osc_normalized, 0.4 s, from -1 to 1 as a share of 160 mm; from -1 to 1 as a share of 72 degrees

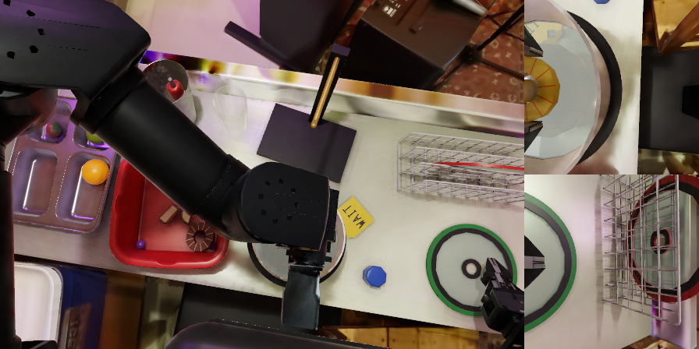R 247 -400 68, 72 1 -69, 2 -100 0, 0. L 238 -29 136, 0 -1 -100, -5 100 -1, 62. Camera 183 25 802, 22 4 -97, 17 -99 0

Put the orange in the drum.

[0.000, 0.000, 0.000, 0.000, 0.000, 0.000, 1.00, -0.004, 0.003, -0.007, 0.003, 0.001, -0.001, -0.44]
